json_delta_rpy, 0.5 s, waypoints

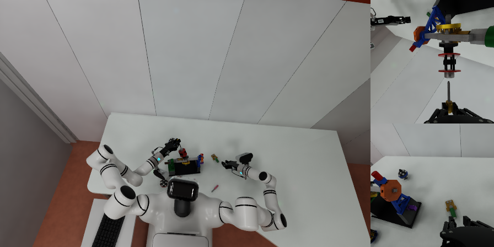R 361 -243 91, 48 52 -71, 48 -83 -29, 24. L 400 62 271, 78 -61 -15, 44 70 -56, 12. Camera -161 6 1423, 51 2 -86, 8 -100 3

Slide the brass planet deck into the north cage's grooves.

{"right": {"position": {"x": 4.9, "y": 4.6, "z": -25.2}, "rotation": {"roll": -9.3, "pitch": -7.9, "yaw": 5.8}, "grip": 0.39}, "left": {"position": {"x": 0.0, "y": 0.0, "z": 0.1}, "grip": 0.00}}
